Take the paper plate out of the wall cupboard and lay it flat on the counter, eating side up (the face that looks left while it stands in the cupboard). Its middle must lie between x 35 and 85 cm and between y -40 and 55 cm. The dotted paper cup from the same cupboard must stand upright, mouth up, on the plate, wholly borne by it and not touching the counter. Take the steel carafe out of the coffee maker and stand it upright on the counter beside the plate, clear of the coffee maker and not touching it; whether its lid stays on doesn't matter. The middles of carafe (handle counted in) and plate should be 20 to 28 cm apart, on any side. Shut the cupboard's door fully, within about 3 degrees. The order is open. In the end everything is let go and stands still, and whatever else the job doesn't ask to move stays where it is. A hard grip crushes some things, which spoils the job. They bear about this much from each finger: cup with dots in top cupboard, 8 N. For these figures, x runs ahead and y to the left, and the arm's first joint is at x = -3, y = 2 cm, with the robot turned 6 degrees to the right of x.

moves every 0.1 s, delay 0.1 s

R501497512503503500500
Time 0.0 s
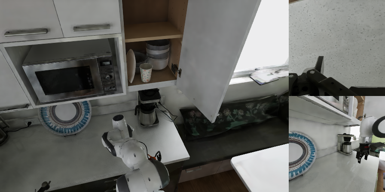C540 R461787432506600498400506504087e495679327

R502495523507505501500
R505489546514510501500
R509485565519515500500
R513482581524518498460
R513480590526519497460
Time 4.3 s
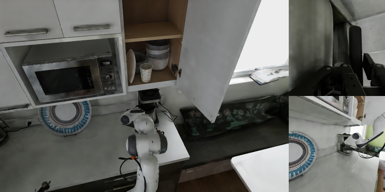C540 R480779530519555581405491528020e500695382

R501500502499499498481
R501500502499499498481
R501500502499500498481
R501500502
hold
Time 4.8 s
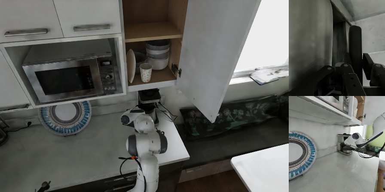C540 R479779530519555581404493527019e500695383

hold
hold
hold
R502500499
R502500499
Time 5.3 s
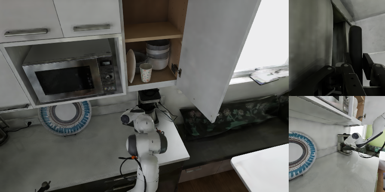C540 R479779531519556581404493527019e500696383

R502500499
R497498495
R491496491500501498490
R482496483
R472496474
R462495465500500500490
R454495456500500501490
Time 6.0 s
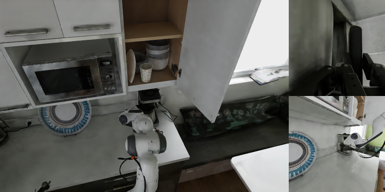C540 R478779530522555581404496529019e499695383

R448493451500501501490
R447492448
R446491449
R445489452
R443487458502498502490
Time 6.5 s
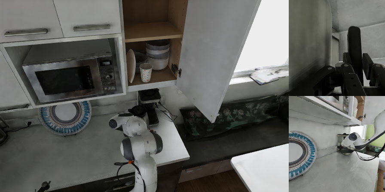C540 R461781518523556579405497530019e493692378

R440486463502497502490
R436484470503495502490
R434483476503493502490
R430483479503492502490
R431481484504491500490
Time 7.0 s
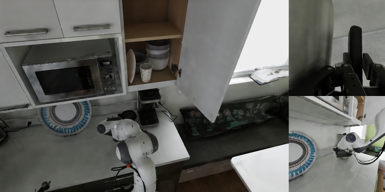C540 R438783508518559579403496525019e488691375

R433478490505491499490
R433476495505491499490
R435476498505492500490
R436477499505492499490
R446485500505492499490
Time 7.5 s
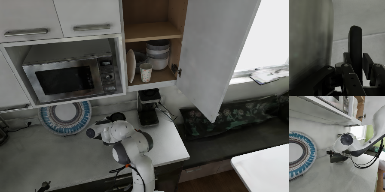C540 R414785501510559580401494516019e482693377

R454492502505493498490
R469497504505495498490
R480498507506496498490
R486500506505496499490
R488503504504496500490
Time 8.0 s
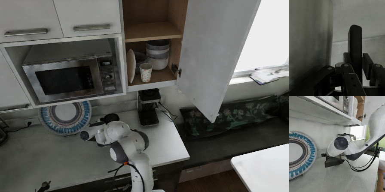C540 R403788500507558581401496512019e478697381

R489502502503497501514
R490502501503498502513
R490502500503498502513
R490501500502498502505
R491499500502498503500
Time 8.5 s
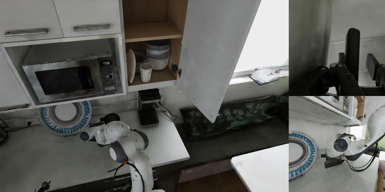C540 R402789501507557582401497510032e477698382

R491497500503498503500
R491498499502498503500
R493499498
R494499498
R495500498
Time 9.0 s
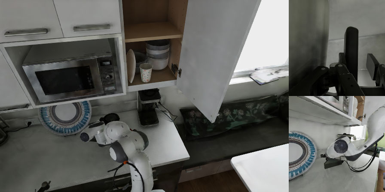C540 R401789502506555583401496510032e477698382

R495500498
R497500499
R498500499
hold
hold
